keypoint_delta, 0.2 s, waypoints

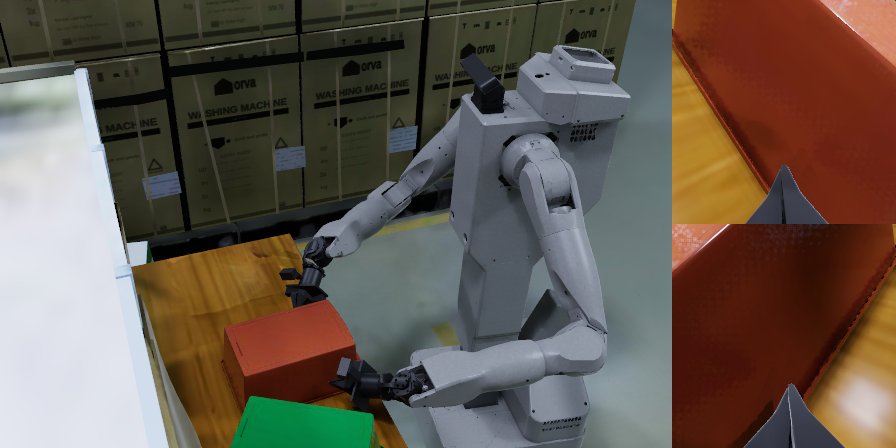R -103 1317 1475, -27 41 -87, -81 39 44, 0. L -5 1312 1237, -81 40 44, 28 -39 88, 0. Base. Camera 1374, 0 56 83, 100 0 0

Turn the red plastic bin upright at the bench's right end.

R496506482501501501501501501 L484511513501502501502502502 B500500500
